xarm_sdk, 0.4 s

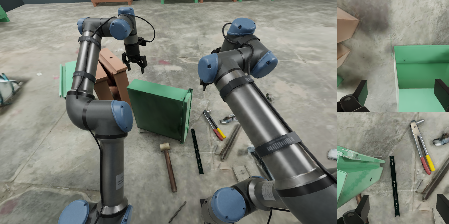R 436 -313 440, 19 4 -98, -10 -99 -6, 88. L 686 82 409, -6 1 -100, -43 -90 2, 88. Camera -121 -63 912, 68 -4 -74, -7 -100 -1
right.set_servo_cartesian([435.8, -313.3, 440.4, -176.2, -10.9, -6.3])
right.set_gripper_position(850)
left.set_servo_cartesian([686.1, 82.3, 408.8, 178.9, 3.6, -25.6])
left.set_gripper_position(850)

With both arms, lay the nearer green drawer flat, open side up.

right.set_servo_cartesian([509.8, -261.8, 425.7, -176.8, 12.2, -17.4])
left.set_servo_cartesian([686.2, 82.2, 408.7, 178.9, 3.7, -25.7])
